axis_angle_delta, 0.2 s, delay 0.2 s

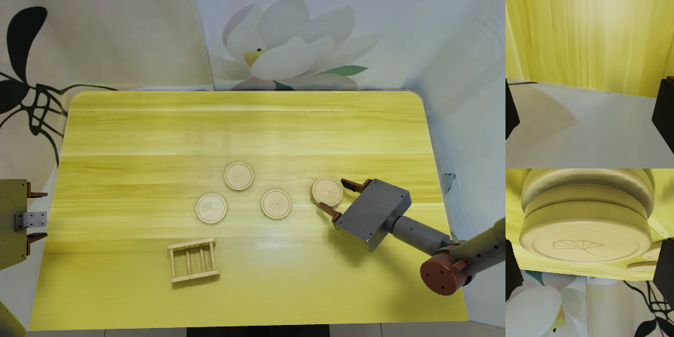R 443 -174 46, 54 54 -65, -71 71 0, 72. L 385 455 146, 29 1 -96, -96 -1 -29, 72. Camera 273 50 771, 31 -3 -95, -1 -100 3

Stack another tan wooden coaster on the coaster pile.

right position: -0.8 0.2 2.7; rotation: 0.22 0.14 -0.97 0.5
left position: 0.0 0.0 0.0; rotation: -0.37 -0.78 0.50 0.1
